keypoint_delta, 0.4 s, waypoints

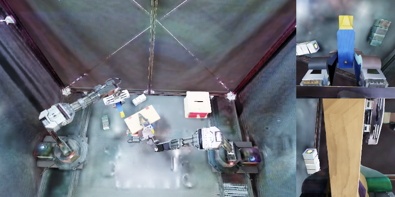R -27 1073 429, -50 1 86, 0 -100 0, 15. L -158 1086 497, 0 100 -1, -90 0 -43, 21. Camera 1221, 2 89 45, 100 -2 0

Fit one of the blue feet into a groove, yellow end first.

R500500500500485500500515500 L517513507512500504484500495
